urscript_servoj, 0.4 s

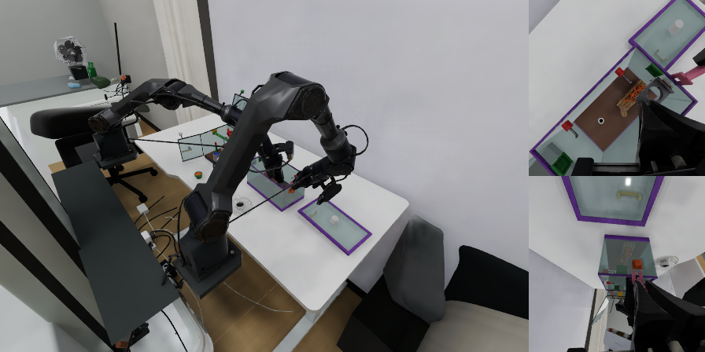R joints -15 126 -67 53 56 37, 370 -245 139, 8 65 -75, -100 4 -8, 9. L joints -50 152 -122 3 40 -4, 373 -165 104, 27 -33 -91, -75 -66 2, 10. Camera -149 -625 653, 55 57 -61, 72 -69 0
servoj([-0.2677, 2.1954, -1.1720, 0.9314, 0.9813, 0.6492]) # right
rq_move(233) # right
servoj([-0.8715, 2.6454, -2.1279, 0.0491, 0.7028, -0.0766]) # left
rq_move(231) # left

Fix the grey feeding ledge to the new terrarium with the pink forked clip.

servoj([-0.2946, 2.1618, -1.1905, 0.8841, 1.0391, 0.6906]) # right
rq_move(255) # right
servoj([-0.8807, 2.7149, -2.3196, 0.0890, 0.8855, -0.0348]) # left
rq_move(255) # left
